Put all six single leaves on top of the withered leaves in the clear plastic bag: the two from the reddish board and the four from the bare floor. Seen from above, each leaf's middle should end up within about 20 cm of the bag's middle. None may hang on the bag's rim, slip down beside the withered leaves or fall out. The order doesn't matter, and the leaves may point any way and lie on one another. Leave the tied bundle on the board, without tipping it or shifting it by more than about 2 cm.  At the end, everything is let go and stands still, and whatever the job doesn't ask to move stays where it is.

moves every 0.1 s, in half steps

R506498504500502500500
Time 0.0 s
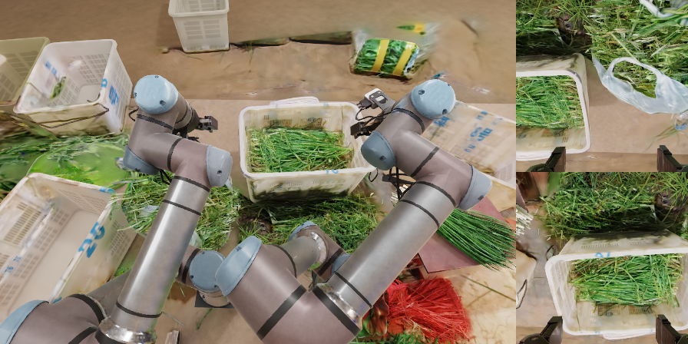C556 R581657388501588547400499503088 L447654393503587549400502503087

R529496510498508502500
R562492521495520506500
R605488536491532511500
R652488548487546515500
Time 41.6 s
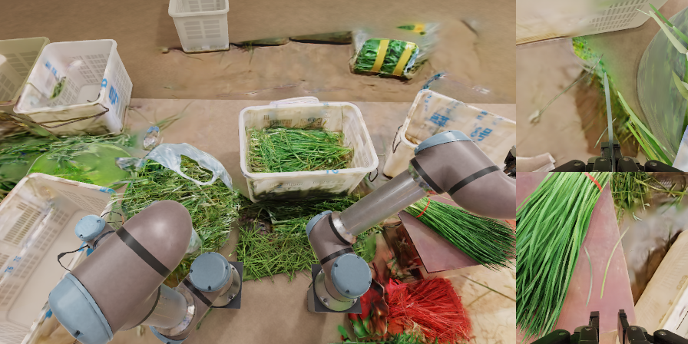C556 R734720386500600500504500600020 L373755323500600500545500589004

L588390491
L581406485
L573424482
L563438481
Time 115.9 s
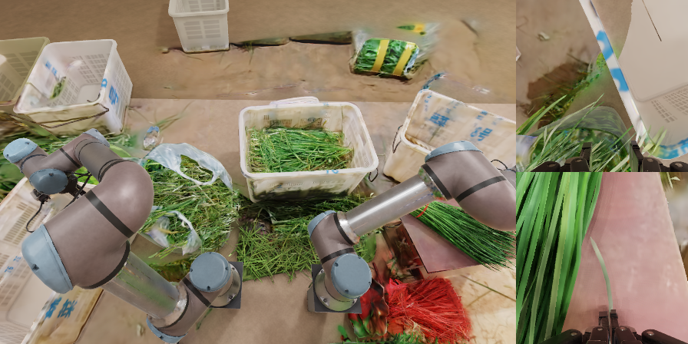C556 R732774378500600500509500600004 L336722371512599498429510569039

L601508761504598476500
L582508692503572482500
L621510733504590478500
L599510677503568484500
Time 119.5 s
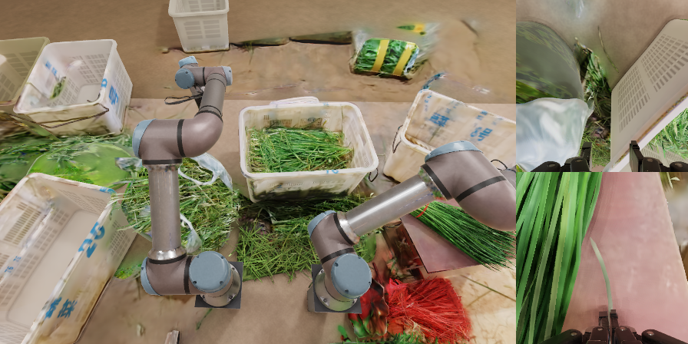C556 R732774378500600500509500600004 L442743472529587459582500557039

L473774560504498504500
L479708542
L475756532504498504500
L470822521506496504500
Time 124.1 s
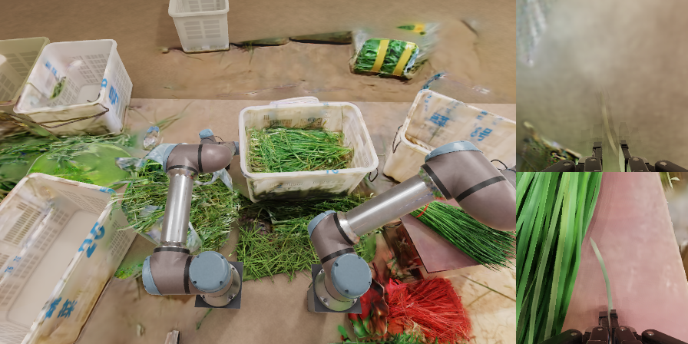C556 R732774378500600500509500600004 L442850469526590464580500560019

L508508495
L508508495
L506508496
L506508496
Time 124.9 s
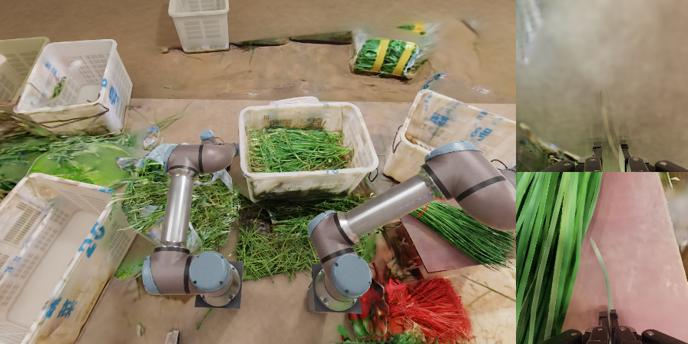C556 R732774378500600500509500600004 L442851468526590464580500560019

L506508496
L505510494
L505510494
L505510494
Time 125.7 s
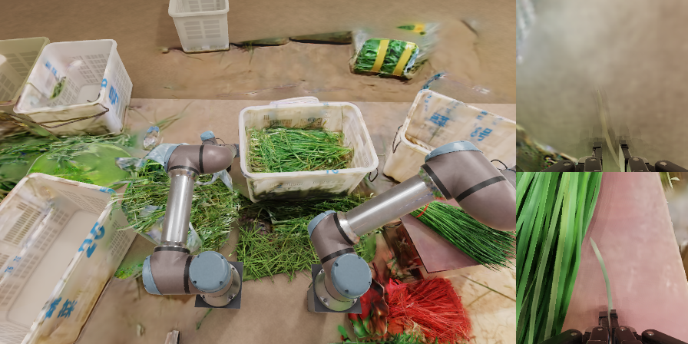C556 R732774378500600500509500600004 L443853468526590464580500560019

L502504496
hold
hold
hold
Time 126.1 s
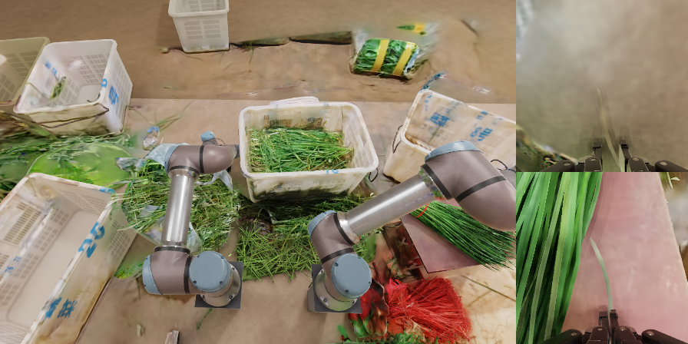C556 R732774378500600500509500600004 L443853467526589464580500560019

hold
hold
hold
hold
L498500500
L498502500
hold
L498504500
L498504500
L498506500
L498506500
L498504500
hold
hold
hold
hold
hold
L498502500
hold
L498504500
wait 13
L498498498
L498492498
L498492498
L498492498
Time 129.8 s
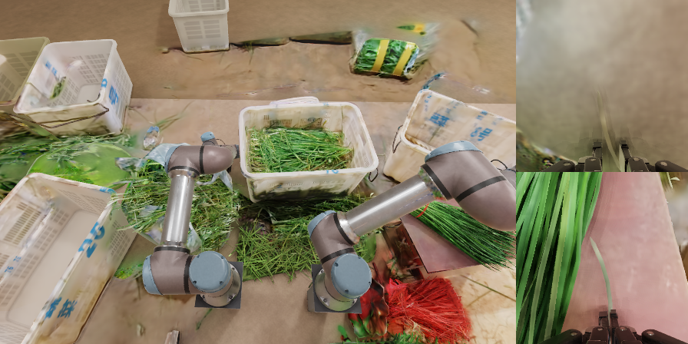C556 R732774378500600500509500600004 L443854467527589464580500560019

L500494500
L500494502
L500494502
L500494502
L500494502
L500494504
L500494504
L500494504
L500496504
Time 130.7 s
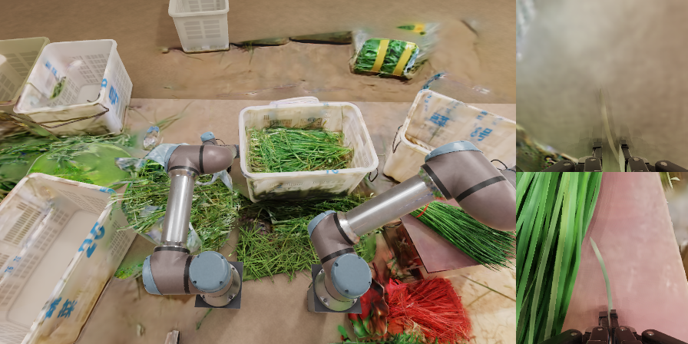C556 R732774378500600500509500600004 L443853467526589464580500560019

L500498504
hold
hold
hold
hold
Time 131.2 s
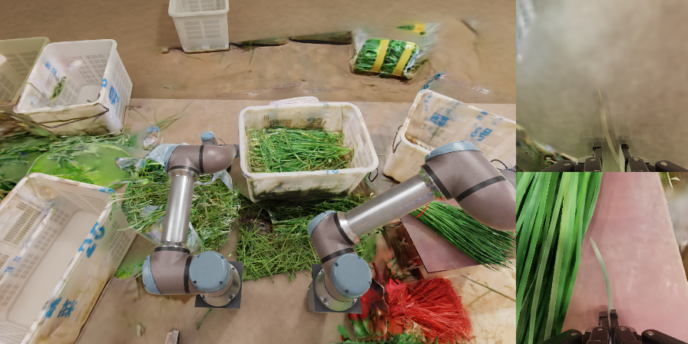C556 R732774378500600500509500600004 L443853467526589464580500560019

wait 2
L500502496
L500504496
L500506496
L500508496
L500508496
L500508496
L500506498
L500506498
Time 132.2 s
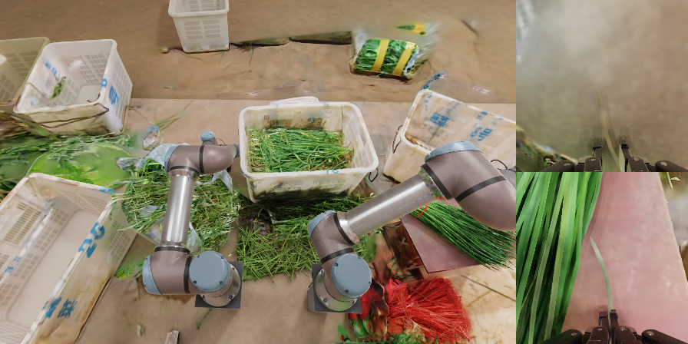C556 R732774378500600500509500600004 L443853467526589464580500560019

L500504498
hold
hold
hold
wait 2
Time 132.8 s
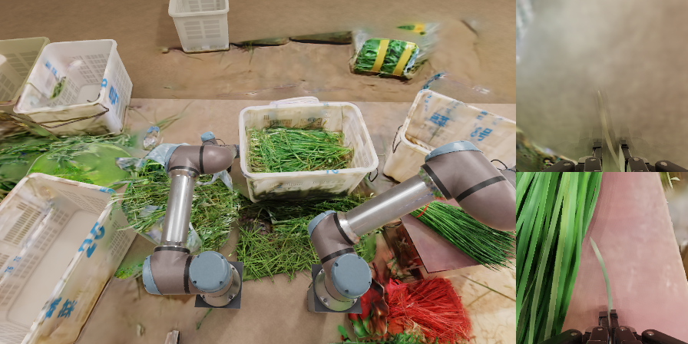C556 R732774378500600500509500600004 L443854467526589464580500560019

L500500500500500500483
L500498500500500500483
L500498500500500500483
hold
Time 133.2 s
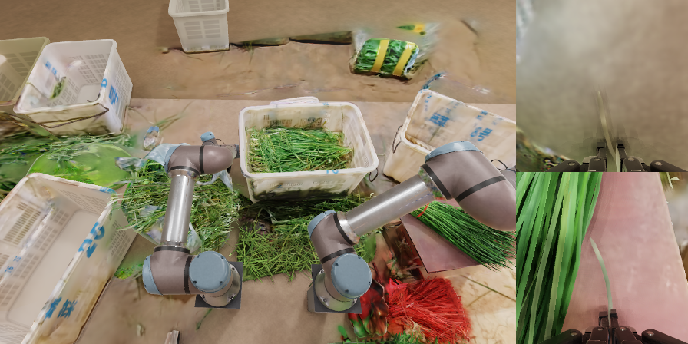C556 R732774378500600500509500600004 L443854467526589464580500560010

L500498500500500500490
L500496504500500500495
L500490506500500500495
L500490506500500500495
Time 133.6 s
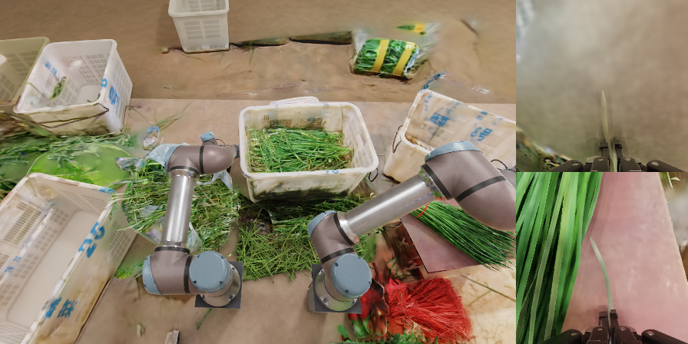C556 R732774378500600500509500600004 L443854467526589464580500560007

L501492508
L501492508
L501492508
L501492508
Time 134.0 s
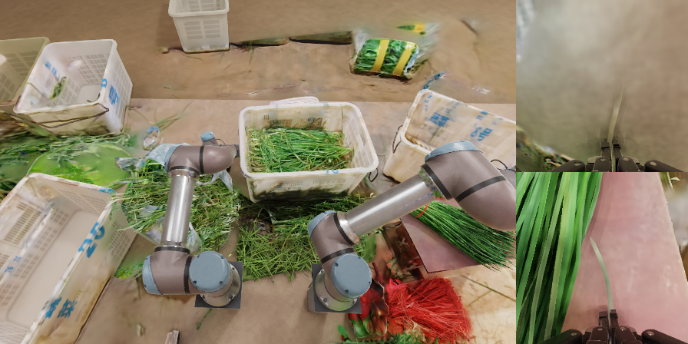C556 R732774378500600500509500600004 L443853467526589463580501560004

L500494506
L500494506
L500494506
L500494506
L500496504
L500496504
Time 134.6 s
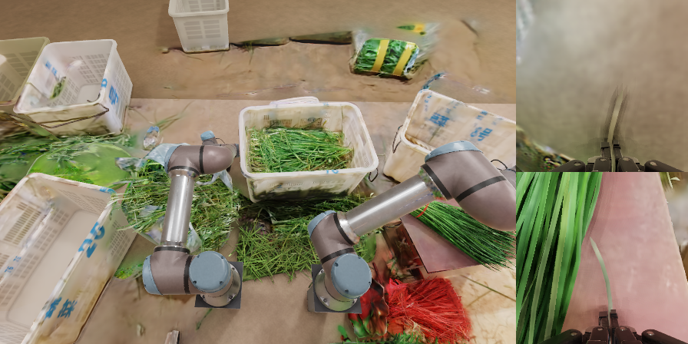C556 R732774378500600500509500600004 L443853468526589464580500560004

L496488504
L493480509
L489470511
L489474511
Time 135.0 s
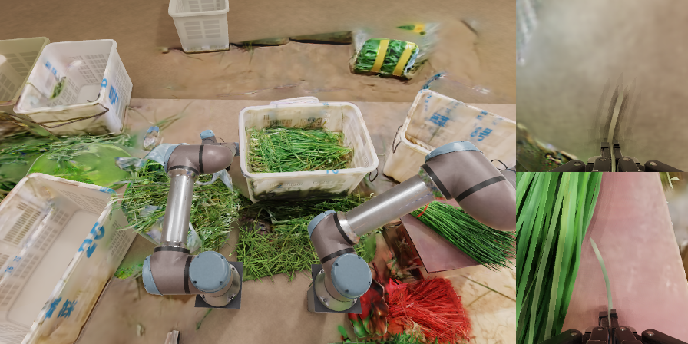C556 R732774378500600500509500600004 L443850469527589464580500560004

L487472511
L483472513
L479470516
L477466518
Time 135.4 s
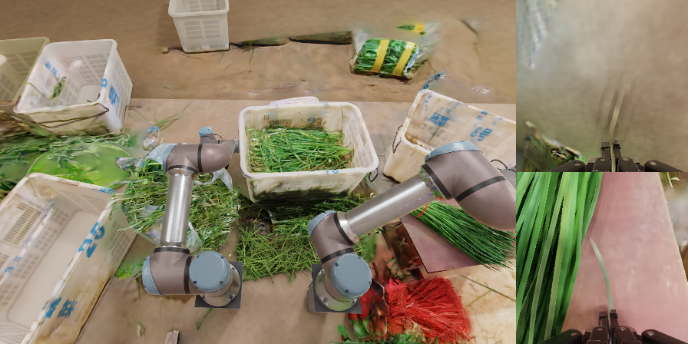C556 R732774378500600500509500600004 L441847471527589464580500560004

L475466518
L479472516
L483470515
L485468515
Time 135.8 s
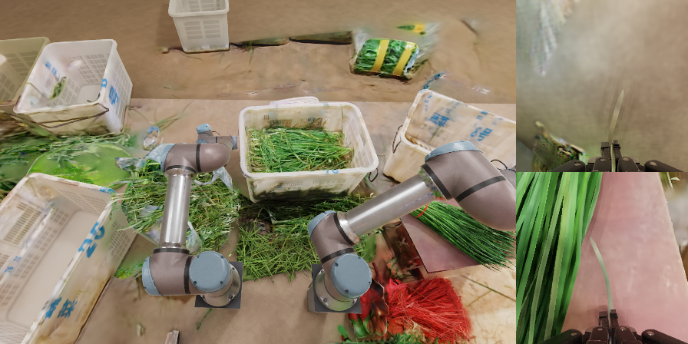C556 R732774378500600500509500600004 L438843473527589464580500560004

L485464515
L485460515
L485458515
L485458515
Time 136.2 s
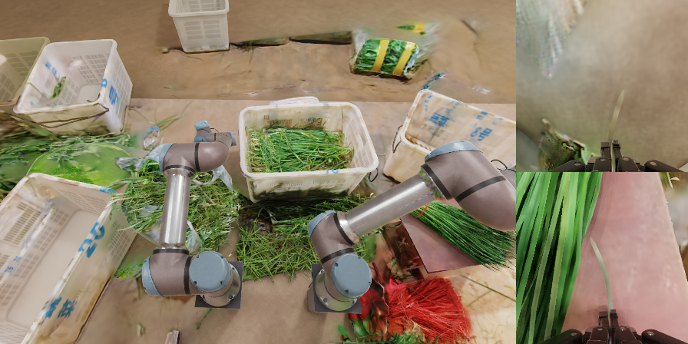C556 R732774378500600500509500600004 L437838475527589464580500560004

L485458515
L485458515
L485458515
L489466513
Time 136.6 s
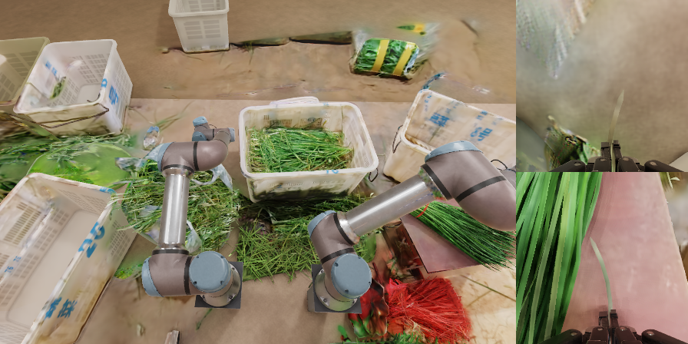C556 R732774378500600500509500600004 L435833477527589464580500560004

L493476509
L494486504
L496494502
hold
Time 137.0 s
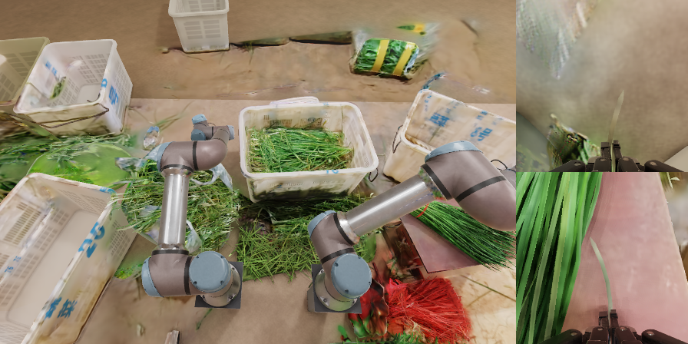C556 R732774378500600500509500600004 L435830478527589464580500560004

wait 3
L500504498
L500504498
L502504498
L502504498
L502504498
L502504498
L500490498
L496456502
L488402505500498500495
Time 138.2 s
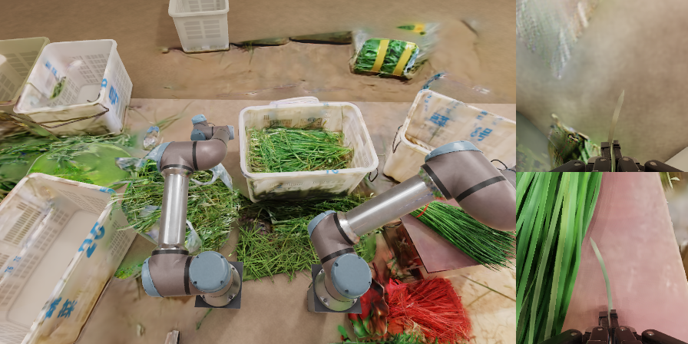C556 R732774378500600500509500600004 L434829478526589464580500560004

L481330510500496500495
L470260506502492500495
L476296504502494500495
L471250490502492500495
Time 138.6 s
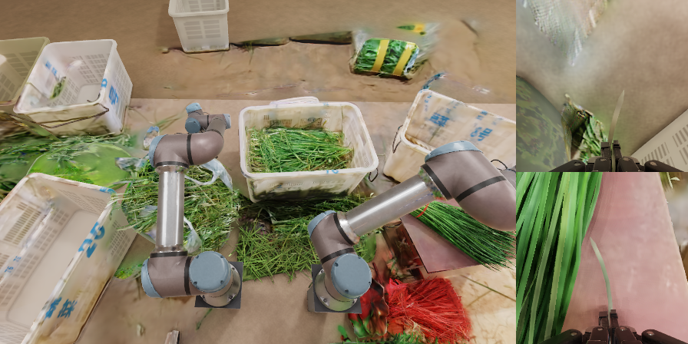C556 R732774378500600500509500600004 L432807479527589464579500561004

L468208473500490500495
L474258472500492500495
L470212448500490500495
L478284456500494500495
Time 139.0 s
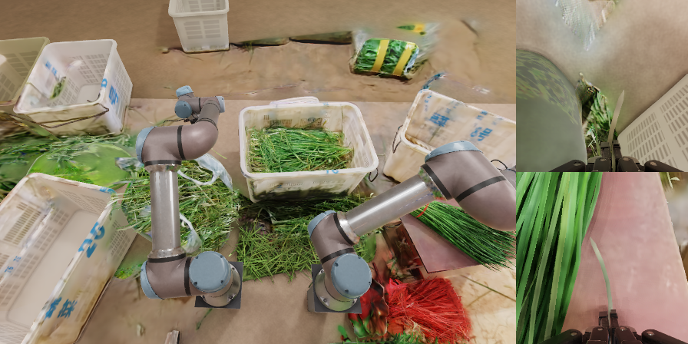C556 R732774378500600500509500600004 L428776475528589465577500564004

L476238428500492500495
L481298439502494500495
L478248405500492500495
L484304423502492500495
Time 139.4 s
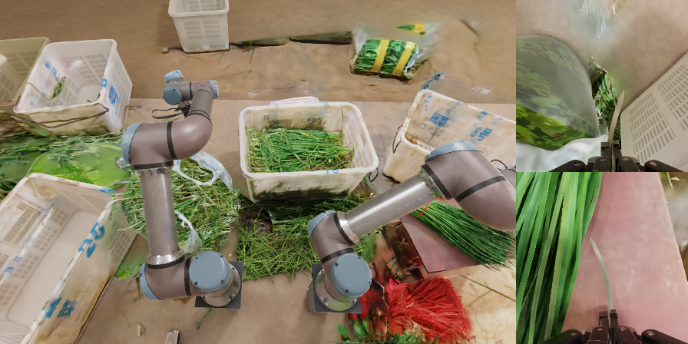C556 R732774378500600500509500600004 L426749468529589466575500566004

L483258387500490500495
L487314409500492500495
L488274371500492500495
L492328396500494500495
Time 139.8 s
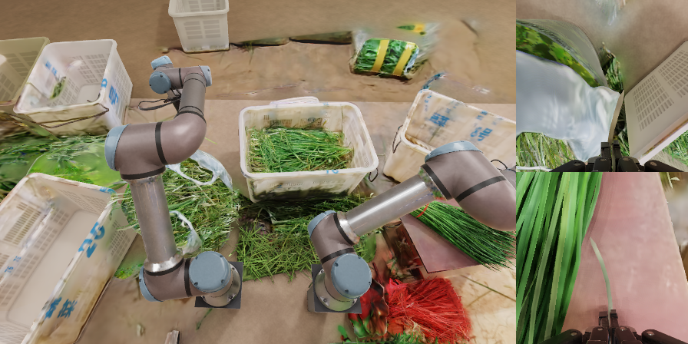C556 R732774378500600500509500600004 L424724455530589467573501569004

L493296360500492500495
L494280330502490500495
L496322356502492500495
L499316336502492500495
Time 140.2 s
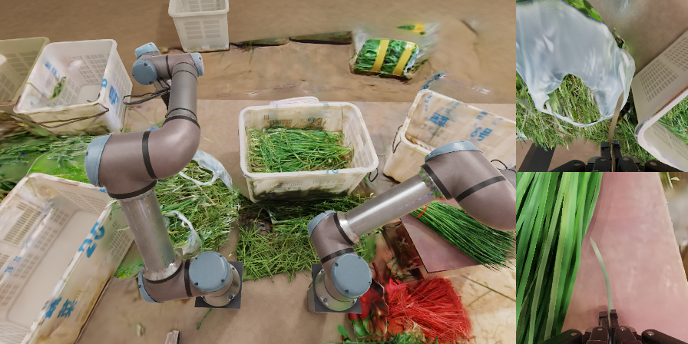C556 R732774378500600500509500600004 L423701438531590468570500571004

L502330331500492500495
L506340327500492500495
L507360341500492500495
L506396373500494500495
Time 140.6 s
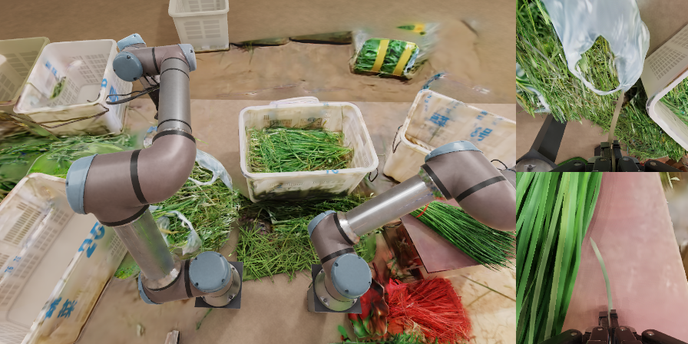C556 R732774378500600500509500600004 L423682419532590469568500573004

L505432413
L504460448
L502478472
L501486486
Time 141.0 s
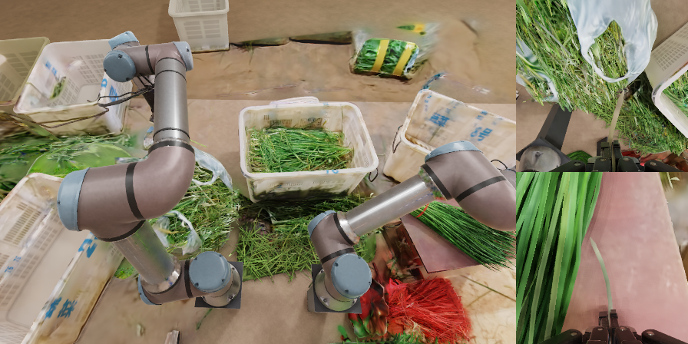C556 R732774378500600500509500600004 L424676411533590470567500574004

L501492492
L500494496
hold
hold
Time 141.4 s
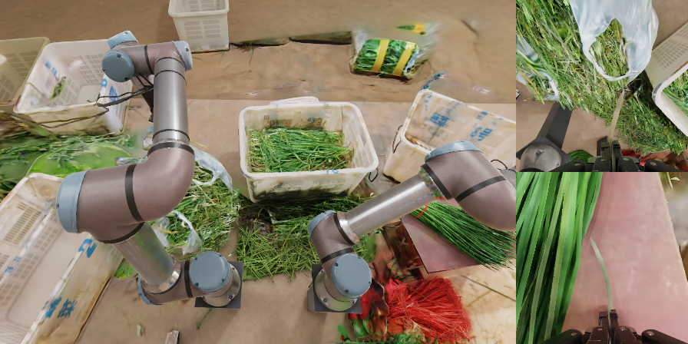C556 R732774378500600500509500600004 L424675410533590470567500574004

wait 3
L496506504
L489522507502496500495
L475546514504490500495
L459574517508482499495
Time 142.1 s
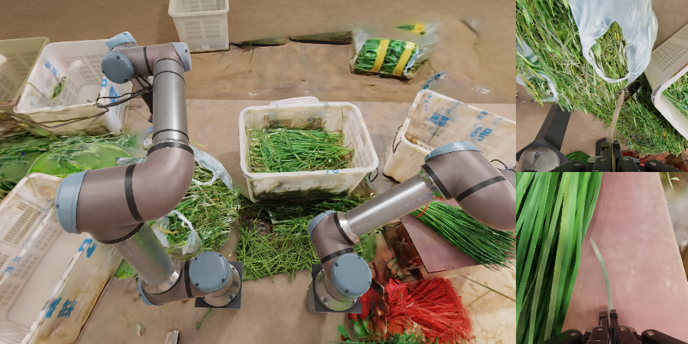C556 R732774378500600500509500600004 L423677411533590471566500575004

L441604521510474501495
L423630518514468501495
L411652513516462501495
L400670504518458501495
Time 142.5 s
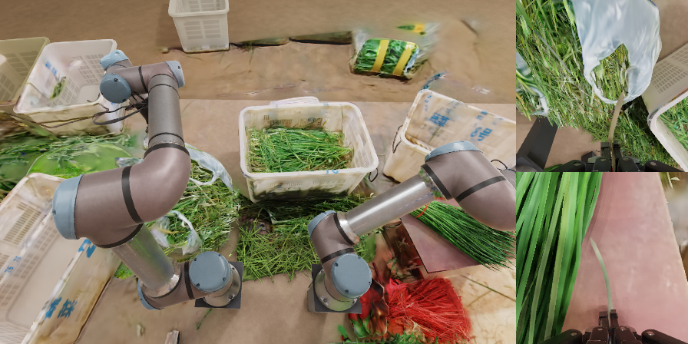C556 R732774378500600500509500600004 L414691414536591481556495583004

L393682491520454502495
L390688475520450502495
L390688459520450502495
L395682442520448502495
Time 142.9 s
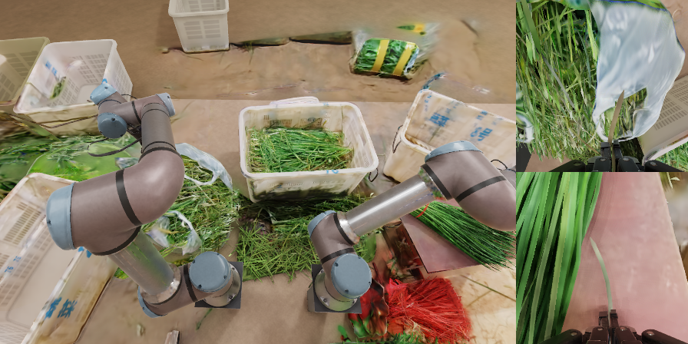C556 R732774378500600500509500600004 L401713412537593496539488592004

L404672430520450502495
L415656419520452502495
L429640413518456503495
L441620414518460503495
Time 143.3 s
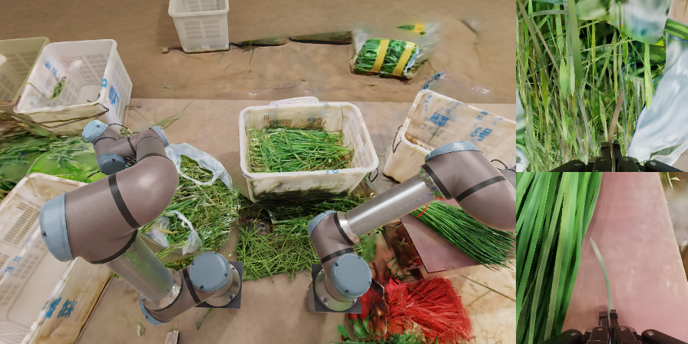C556 R732774378500600500509500600004 L390732403536593512520480596004

L455600419514466503495
L466580432512472501495
L478558448508480501495
L487538465506488500495
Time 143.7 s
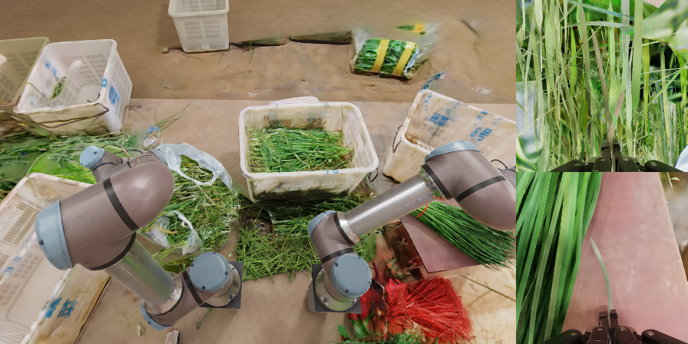C556 R732774378500600500509500600003 L385742395533592521508475597004

L494522478502492500495
L499512488
L500508494
L502506496
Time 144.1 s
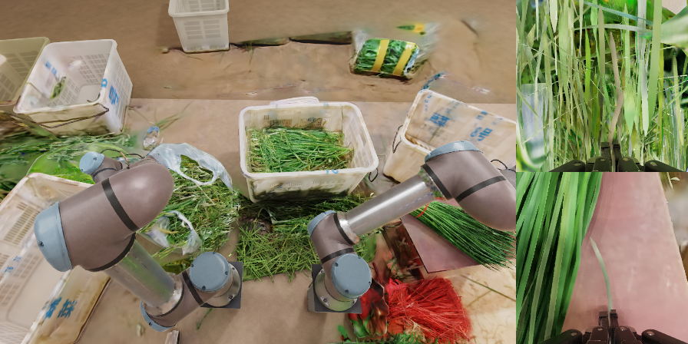C556 R732774378500600500509500600003 L385744393532592523505474596004

L502504498
L502504498
hold
hold
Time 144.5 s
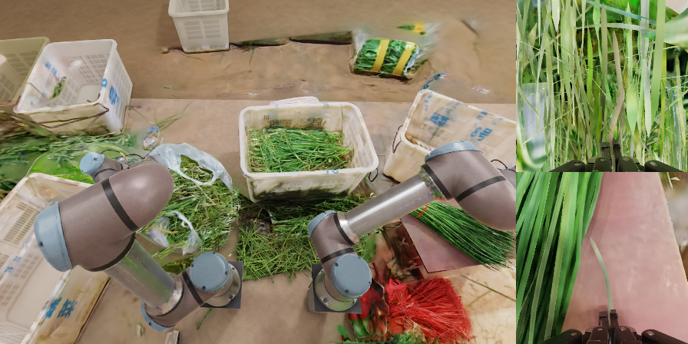C556 R732774378500600500509500600003 L385744393532592523505475597004

hold
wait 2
L500500500500502500535
L500502500500502500535
L500502500500502500535
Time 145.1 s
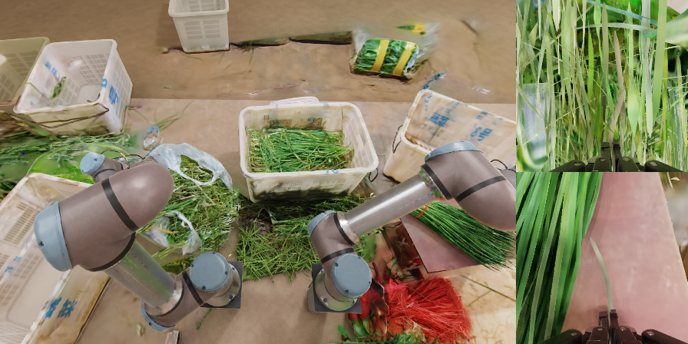C556 R732774378500600500509500600003 L385744393532592522505475597007

L500502500500500500535
L498500502502500500529
L498500502502500500514
hold
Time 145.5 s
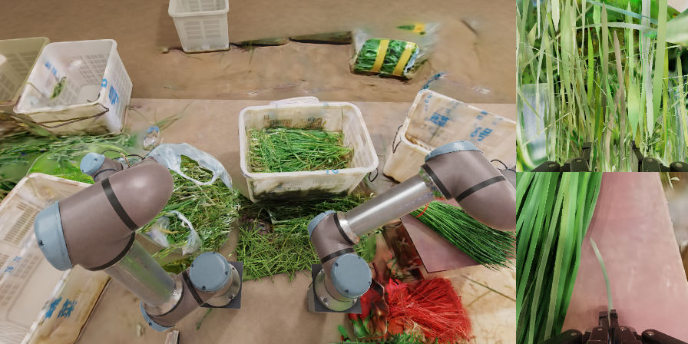C556 R732774378500600500509500600003 L385745393533592522506474596039

hold
hold
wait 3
L481494489496496502500
L429478460492488505500
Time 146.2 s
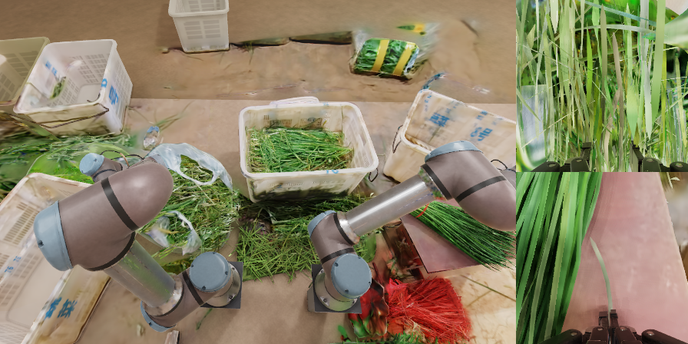C556 R732774378500600500509500600003 L384744393532592523505474596039

L356452409485476511500
L287420345477464514500
L314426361479468514500
L289404302473462514500
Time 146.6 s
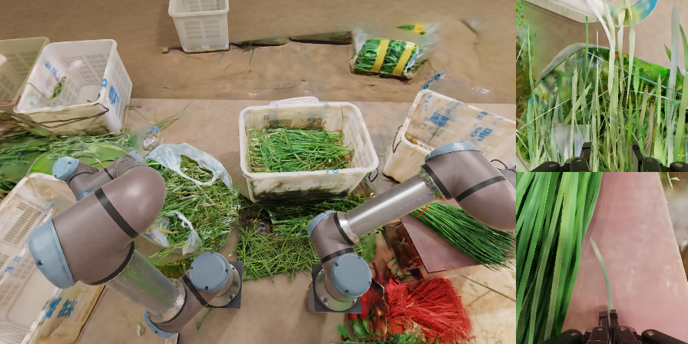C556 R732774378500600500509500600003 L364738379525595519495481598039

L347424344479470510500
L335402291475466508500
L380422337480474506500
L377404293476470506500
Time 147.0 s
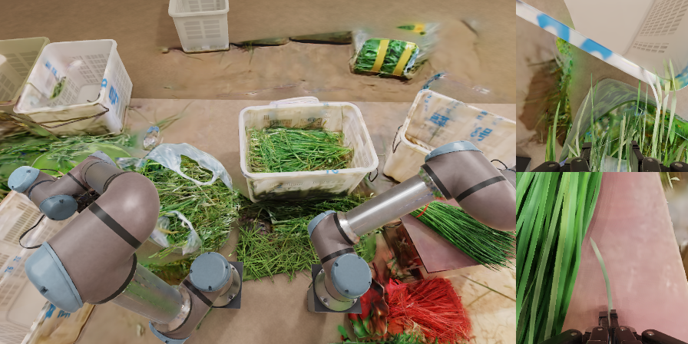C556 R732774378500600500509500600003 L344728358520597513482491598039

L390400282476470504500
L418418324482476503500
L440430350484480503500
L464454405490488501500
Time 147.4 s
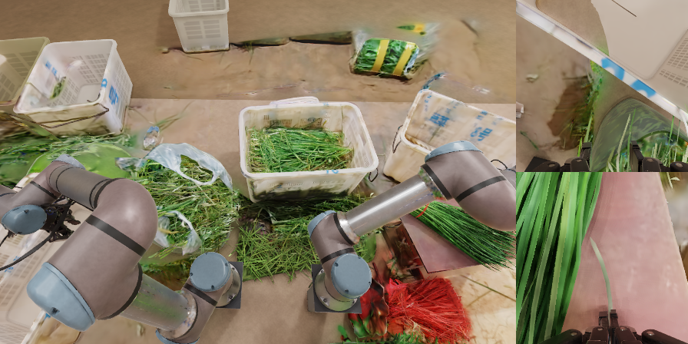C556 R732774378500600500509500600003 L333718336517598507472498596039

L481470441494492500500
L489482469
L495488484
L497492492
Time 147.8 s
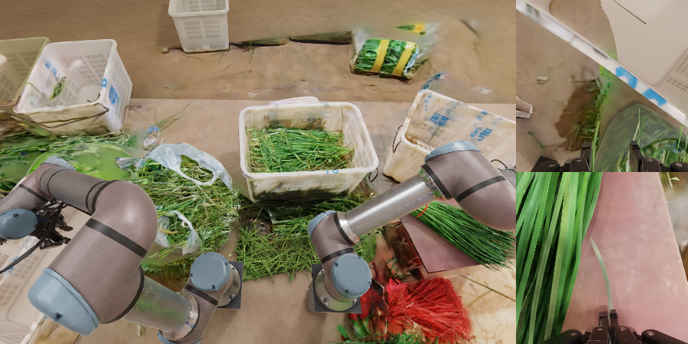C556 R732774378500600500509500600003 L332716330517598506469500595039

L500494496
L500496498
hold
hold
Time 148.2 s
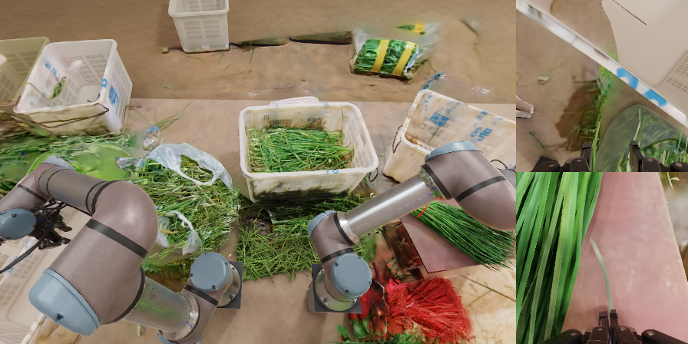C556 R732774378500600500509500600003 L332715330517598505469500595039

hold
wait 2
R500504500500500500517
R500506502500500500517
R500508502500500500517
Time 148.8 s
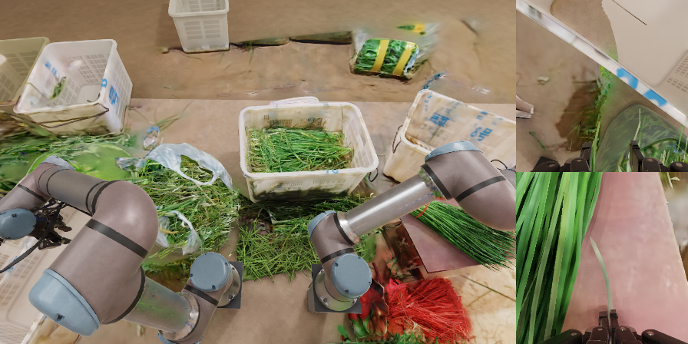C556 R732774378500600500509500600011 L332715330517598505469500595039

R500512502500500500516
R500512504
R500512504
R500510504
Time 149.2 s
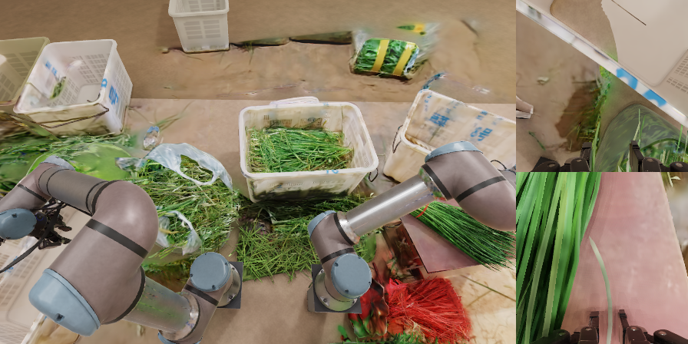C556 R732775378500600500509500600020 L331715330517598505469500595039

R500508504
R500508502
R500508502
R500508502
